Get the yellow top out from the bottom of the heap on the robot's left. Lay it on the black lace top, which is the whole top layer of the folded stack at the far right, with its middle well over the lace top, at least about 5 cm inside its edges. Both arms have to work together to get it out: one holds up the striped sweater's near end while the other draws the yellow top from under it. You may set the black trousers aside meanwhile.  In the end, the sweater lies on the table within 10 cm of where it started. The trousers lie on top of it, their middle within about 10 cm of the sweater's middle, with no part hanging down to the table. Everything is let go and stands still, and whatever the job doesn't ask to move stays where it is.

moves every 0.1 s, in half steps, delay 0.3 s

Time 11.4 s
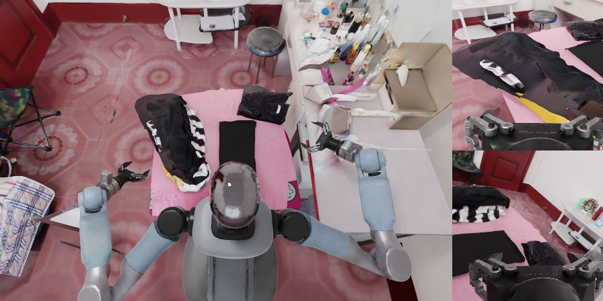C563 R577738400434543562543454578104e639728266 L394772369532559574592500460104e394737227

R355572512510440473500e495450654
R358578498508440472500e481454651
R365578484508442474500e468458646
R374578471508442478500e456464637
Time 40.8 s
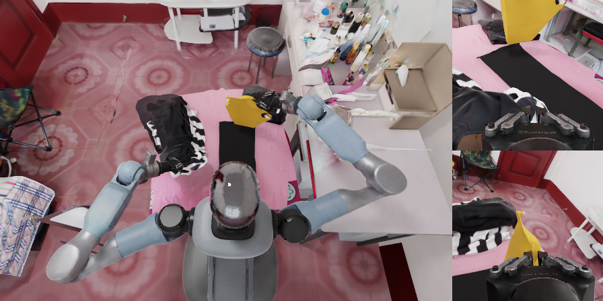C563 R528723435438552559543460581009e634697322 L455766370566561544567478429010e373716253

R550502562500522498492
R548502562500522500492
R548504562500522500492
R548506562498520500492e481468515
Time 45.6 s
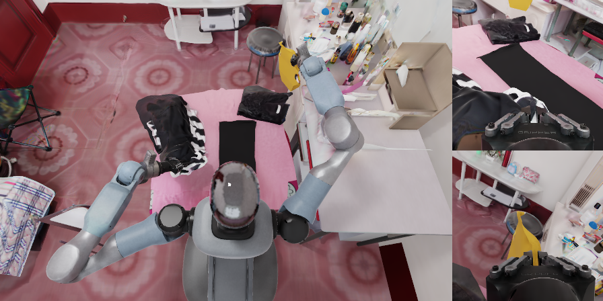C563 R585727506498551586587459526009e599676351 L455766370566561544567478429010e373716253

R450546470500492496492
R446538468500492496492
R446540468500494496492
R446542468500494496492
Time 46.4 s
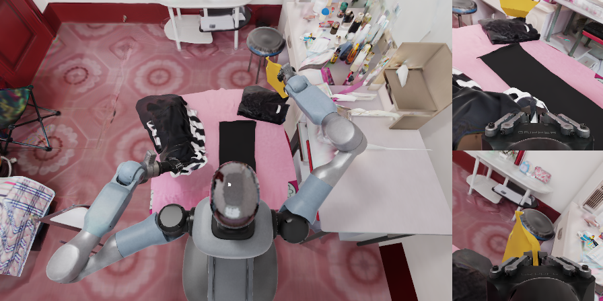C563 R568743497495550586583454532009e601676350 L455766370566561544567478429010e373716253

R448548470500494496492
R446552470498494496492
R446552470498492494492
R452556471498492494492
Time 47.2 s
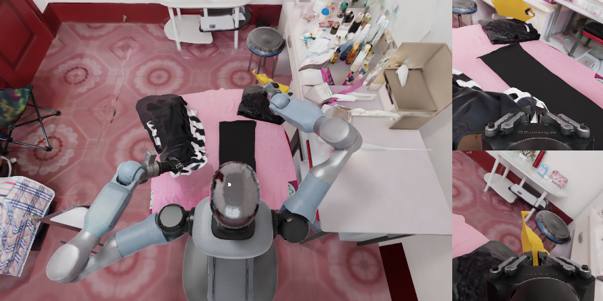C563 R549763487491551586576448539009e598679355 L455766370566561544567478429010e373716253

R460560473497490490492
R460560473497490490492
R464558475497492488492
R462558475495492488492
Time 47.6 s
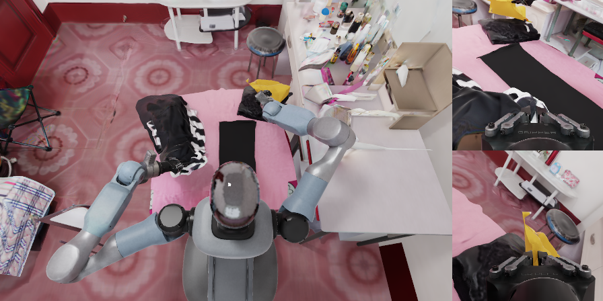C563 R541772483489552585570444544009e594681358 L455766370566561544567478429010e373716253

R466556476493492485492
R467554478493492483492
R467552480493492481492
R471550480493492483492
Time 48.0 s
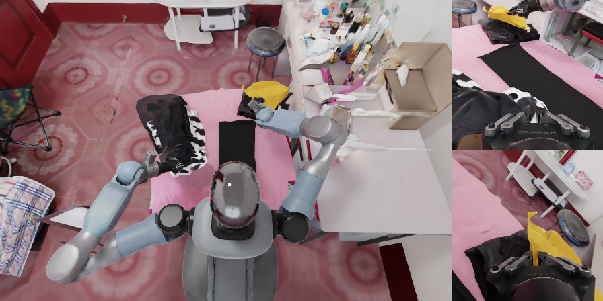C563 R533784478489556582561439550009e587684363 L455766370566561544567478429010e373716253

R485530489495496490492e493518510
R487526489495498492492e499520510
R481524489497498492492
R477526486497496492492
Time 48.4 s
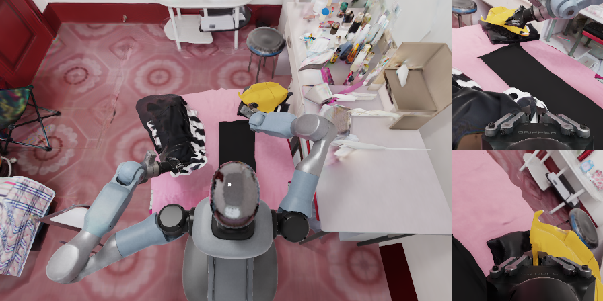C563 R528792475491560579553435555009e582685365 L455766370566561544567478429010e373716253

R479520486496498494492
R487516489496500494492e500516506
R487514491e504518506
R488512493498498498492
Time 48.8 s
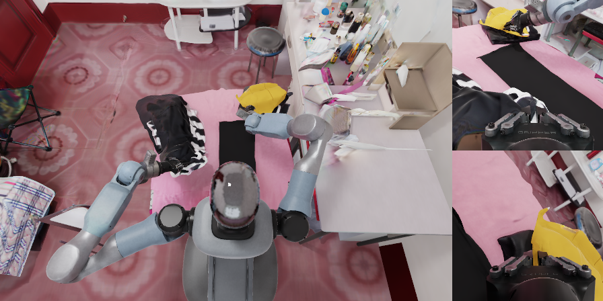C563 R525796473494563578548434557009e580688367 L455766370566561544567478429010e373716253

R492508493
R494506496
R494508494498500498492
R494508494
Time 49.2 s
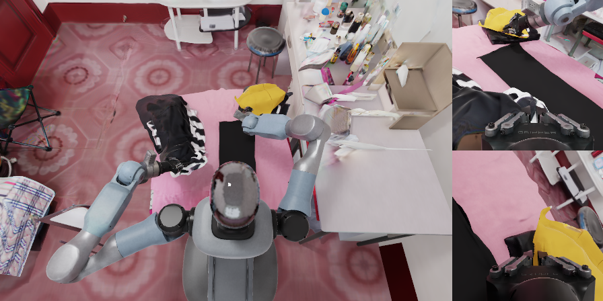C563 R523798472494563577547433558009e579690368 L455766370566561544567478429010e373716253

R490510493498500498492
R492508493498500498492
R494506494e504510502
R498504496e508510501
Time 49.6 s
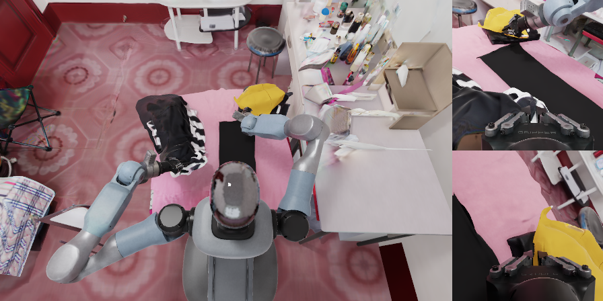C563 R522799471495564577546433559009e578690369 L455766370566561544567478429010e373716253

R500504498
R500504498
hold
hold
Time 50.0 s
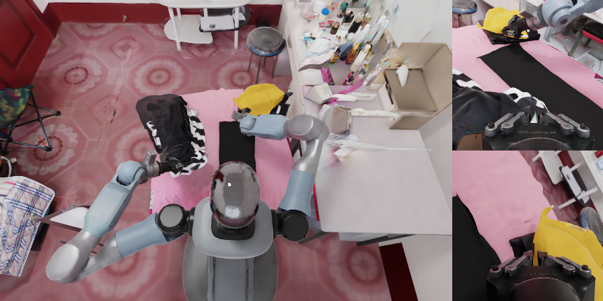C563 R521799471495564577545433559009e578691369 L455766370566561544567478429010e373716253

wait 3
R502500498500500500520 L500502498
R502500498500500500520 L500506496
R500500500500500500517 L505512492
R500498500500500498506 L507518488
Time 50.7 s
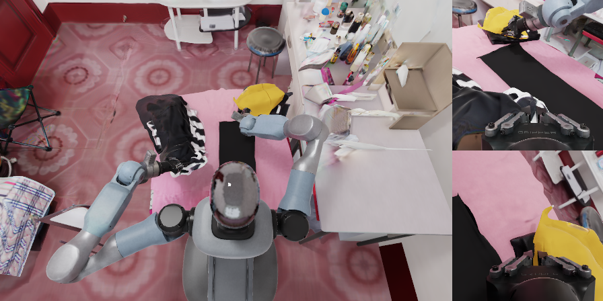C563 R521800471495564576545433559011e578691369 L455766370566561544567478429010e373715252

R500496498 L507520486502500500490
R498492498 L509522485
R498486494 L511524483
R499480492 L511524483
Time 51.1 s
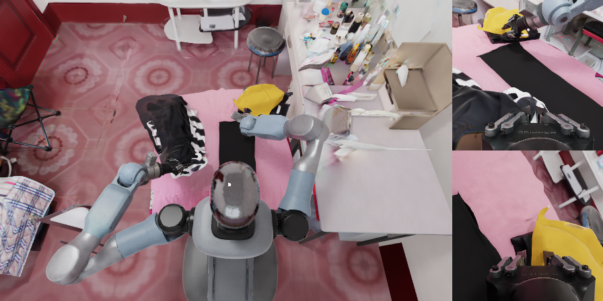C563 R521800471496564576545433559028e579691369 L456769368566561545568479429010e374715251

R501476492 L509522483
R501476490 L509522485500502500490
R501476490 L509524485
R499476490 L509524485500500500491
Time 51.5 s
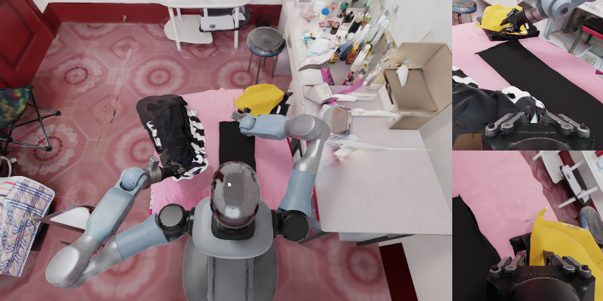C563 R521796469496564576545433559028e579689368 L457773366566560545567479429010e375713249

R501474490 L509524485e505512490
R501474488 L509526485500502502491e505516490
R501476488 L509524489
R499476488 L509522491502500500491
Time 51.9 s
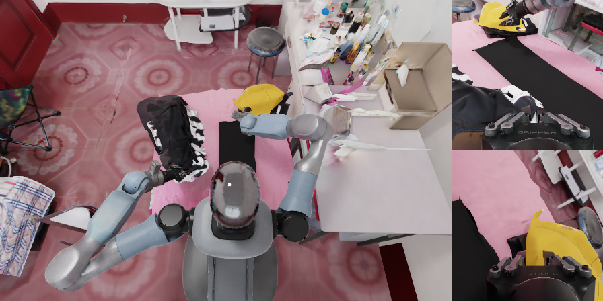C563 R522792467496564576545433559028e581685366 L458778363566561545567480429010e376713247

R499476488e497472488 L509522489
R499476488e493470485 L509524489
R501478486 L507526488500500502491e503514492
R501480484 L505528488e505518492
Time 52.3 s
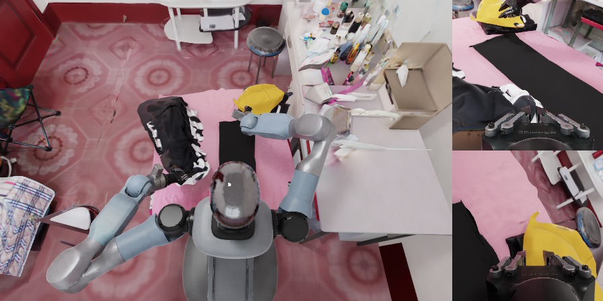C563 R522788465496564576545433559028e582682364 L460782362565560546567481428010e376714247

R503478486 L505524492502500500491
R501478486 L504524494
R501476486e495472484 L502526494502500500491
R501478486e493470483 L502528494e500510498
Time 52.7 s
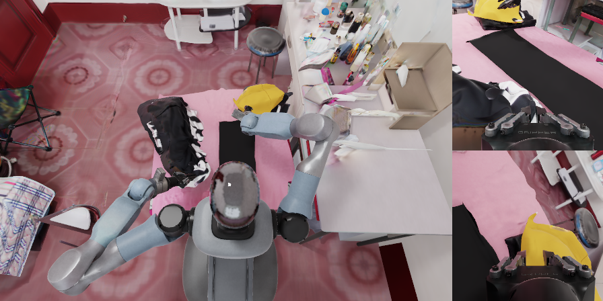C563 R522783462496564576545433559028e582677361 L461787360565560546567482428010e377716246

R501478488 L502528494500500502491e500516496
R499482484 L502524496
R501480484 L502524494502498502491
R501478486 L502526494
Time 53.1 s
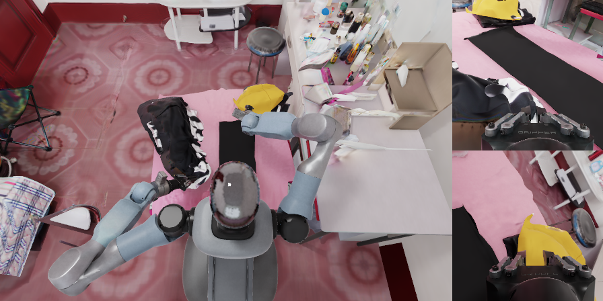C563 R522779460496564577545433559028e582673359 L462791359565560546567483428010e376716246

R499476486e493472481 L502528494
R499478486e491470481 L500530496502500502491
R501480486 L500528496e498510506
R501484486 L498528496e498514504
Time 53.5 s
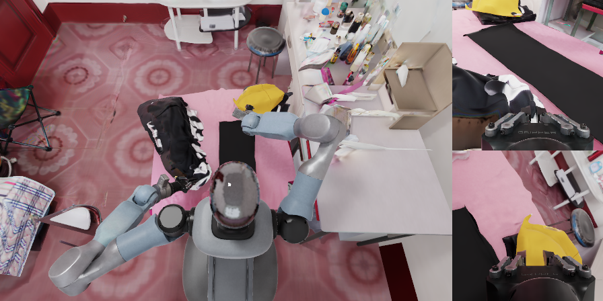C563 R522775457496564576545433559028e582670356 L462796358564560548568485428010e376717247

R501488488 L498528500
R501490492 L496530500
R500494496e491486491 L496528502502500502491
Re486486493 L494528502
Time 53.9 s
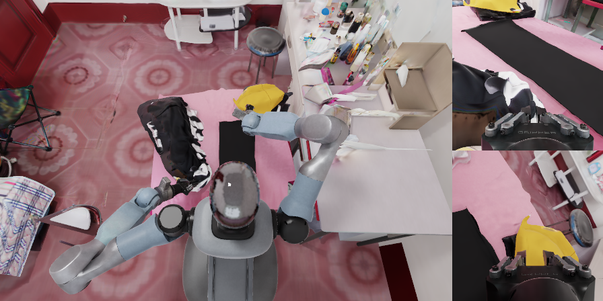C563 R522772455496564577545433559028e581666353 L463801357564560548567485428010e375718249

L494528502502498504491
L494528502
L494522502
L492518501502500502491
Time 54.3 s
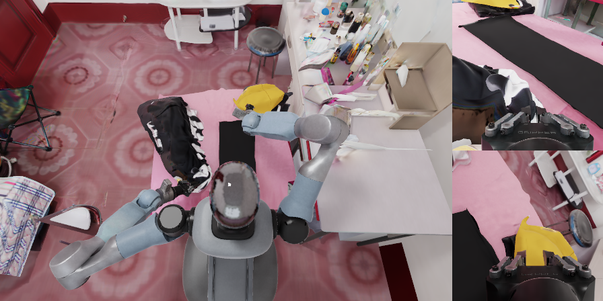C563 R523771455496564577545433559028e581664352 L464805356564560548567486427010e373718252

L492512503502500502531
L492508503502498502531
L494504504500498502526
L498502500500500500509
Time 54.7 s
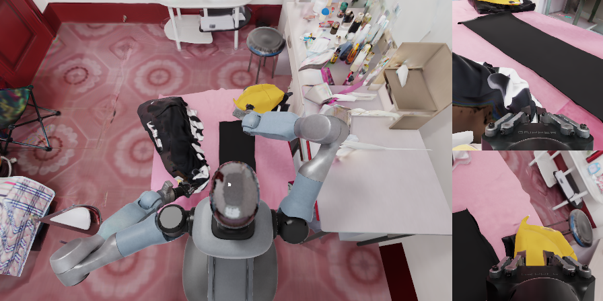C563 R523771455496564577545433559028e580664352 L463808356564559549567487427022e372719254

hold
hold
hold
hold
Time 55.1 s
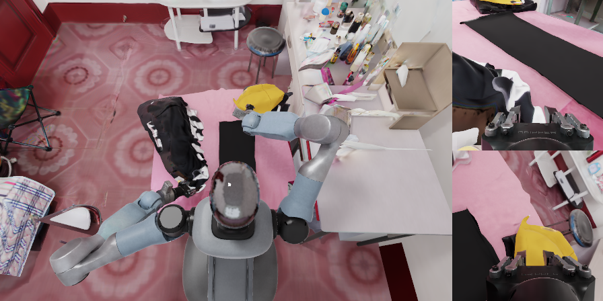C563 R523771455496564576545433559028e580664352 L463808357564559549568488427039e372719254

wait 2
L500498500
L500494498
L498484498
L498478498
L498476498
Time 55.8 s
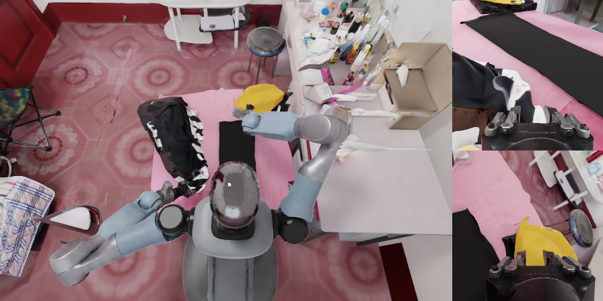C563 R523771455496564576545433559028e580664352 L462808357563560549568488427039e373718253

L498474498
L498474498e516504469
L498474498e518506469
L498472500
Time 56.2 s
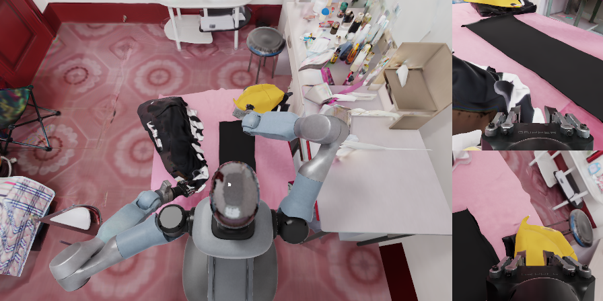C563 R523771455496564576545433559028e580664352 L462804356563560549568488427039e375718248

L498472498
L496472496502500496500
L494474496502498494500
L492476495502498494500
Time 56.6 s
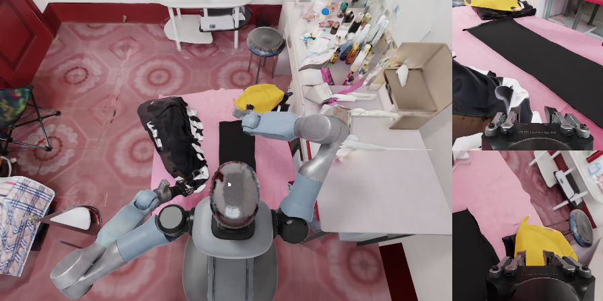C563 R523771455496564576545433559028e580664352 L461799355564559549567488427039e379718243

L494478496
L496484498
L498488498502500498500
L500488496
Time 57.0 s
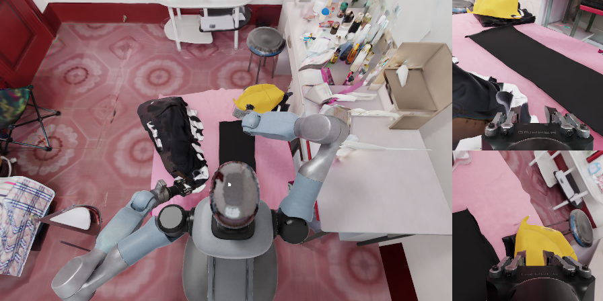C563 R523771455496564576545433559028e580664352 L460795354565557550568487428039e381718239

L498490496502500496500e513506483
L498490498e513508485
L496490500
L496490500
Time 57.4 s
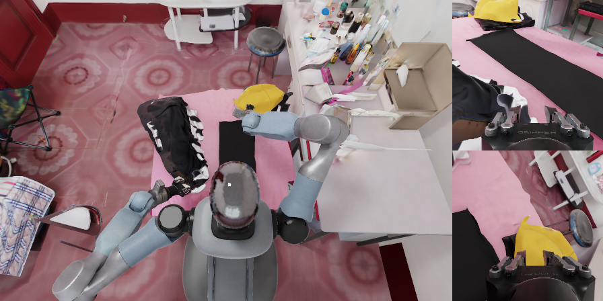C563 R523771455496564576545433559028e580664352 L459793354566555551567486427039e383717236

L500492500
L502496500
hold
hold
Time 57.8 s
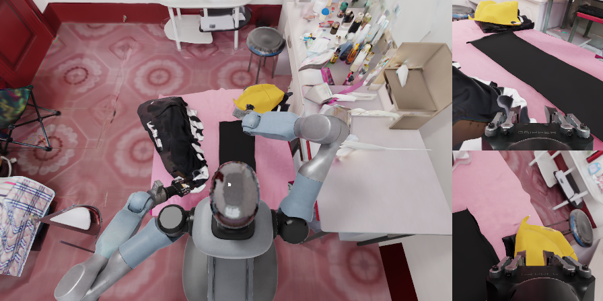C563 R523771455496564576545433559028e580664352 L459791354566555551567486427039e385718234

hold
hold
hold
hold
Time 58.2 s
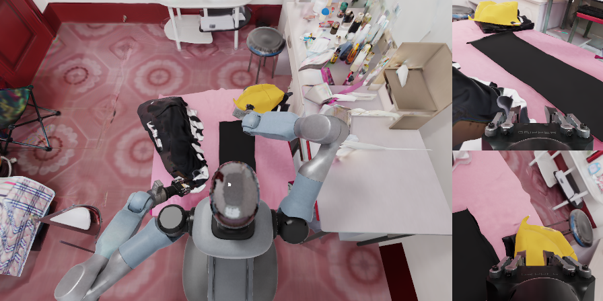C563 R523771455496564576545433559028e580664352 L459791354566555551567486427039e385718234

hold
hold
hold
hold
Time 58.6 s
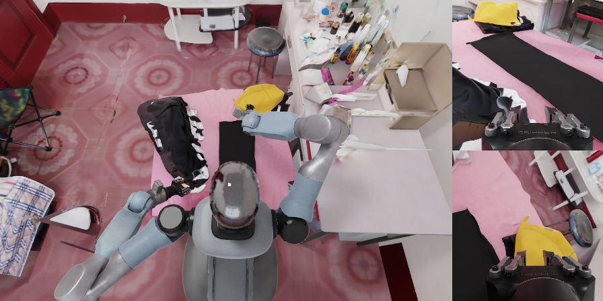C563 R523771455496564576545433559028e580664352 L459791354566555551567486427039e385718234

hold
hold
hold
hold
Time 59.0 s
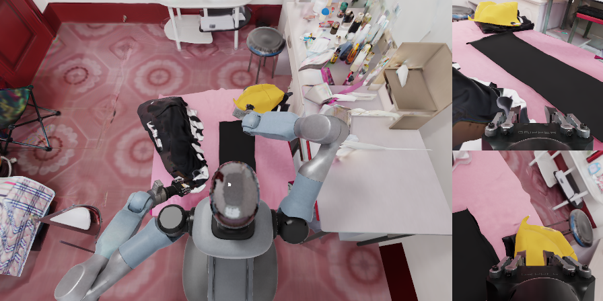C563 R523771455496564576545433559028e580664352 L459791354566555551567486427039e385718234

done
